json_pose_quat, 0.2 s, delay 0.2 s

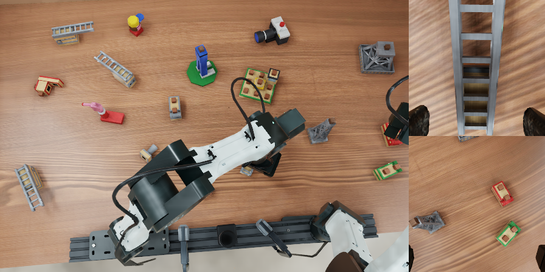R 177 -379 284, 49 -24 -84, -46 -89 -2, 95. L 186 -81 42, 0 -1 -100, -49 -87 0, 64. Camera -4 50 883, 31 -1 -95, -7 -100 -1
{"right": {"position": [0.177, -0.379, 0.284], "rotation": [0.059, 0.931, -0.230, 0.276], "gripper": 0.095}, "left": {"position": [0.186, -0.081, 0.042], "rotation": [0.002, 0.967, -0.255, 0.002], "gripper": 0.064}}

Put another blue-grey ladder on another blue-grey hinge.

{"right": {"position": [0.172, -0.378, 0.276], "rotation": [0.065, 0.932, -0.237, 0.265]}, "left": {"position": [0.184, -0.079, 0.022], "rotation": [-0.004, 0.967, -0.254, -0.002], "gripper": 0.063}}
